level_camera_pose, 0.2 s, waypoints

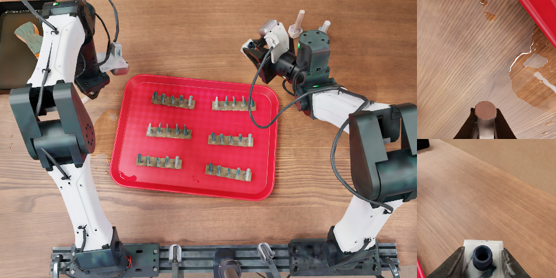R 104 772 464, -65 37 66, 71 -2 71, 27. L -293 826 371, -14 96 -22, 62 -8 -78, 13. Camera 891, 0 96 29, 100 0 0
R526693366435537566571498571027 L427707343486596478562492422013

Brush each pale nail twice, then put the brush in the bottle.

R522692358430538560565500576000 L433700340497598483558488420000
